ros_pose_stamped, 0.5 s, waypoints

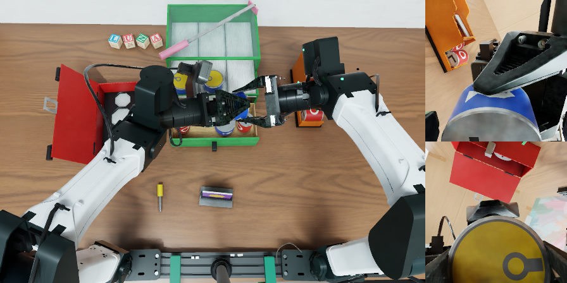R 340 -33 240, 3 92 -40, -89 -16 -43, 60. L 336 -20 249, 27 -93 -24, -37 -34 87, 94. Camera 72 39 785, 32 -2 -95, 0 -100 3
right_pose: {position: {x: 0.3405, y: -0.0335, z: 0.2398}, orientation: {x: -0.710, y: 0.442, z: 0.276, w: 0.473}}
right_gripper: {position: 0.0596}
left_pose: {position: {x: 0.3363, y: -0.0201, z: 0.2487}, orientation: {x: 0.786, y: -0.070, z: 0.225, w: 0.572}}
left_gripper: {position: 0.0936}

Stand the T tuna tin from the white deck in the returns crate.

right_pose: {position: {x: 0.3405, y: -0.0335, z: 0.2402}, orientation: {x: -0.711, y: 0.442, z: 0.272, w: 0.473}}
right_gripper: {position: 0.0184}
left_pose: {position: {x: 0.3354, y: -0.0183, z: 0.2419}, orientation: {x: 0.788, y: -0.062, z: 0.222, w: 0.570}}
left_gripper: {position: 0.0934}
